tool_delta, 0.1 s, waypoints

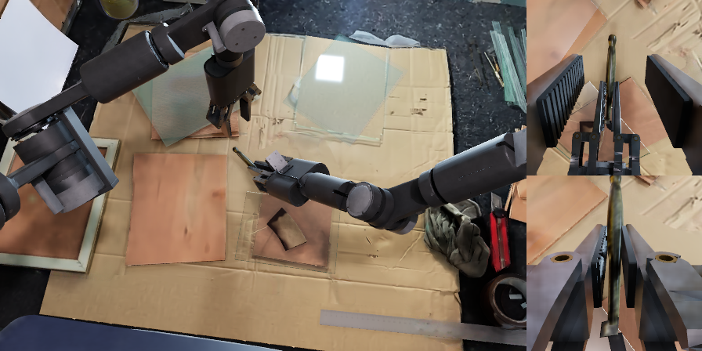R -12 911 459, -48 71 52, 73 0 68, 10. L -53 813 509, 0 100 0, 70 0 72, 43. Camera 975, 0 90 44, 100 0 0

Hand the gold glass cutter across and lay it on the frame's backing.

R519501482500501499490 L500500500500500500502
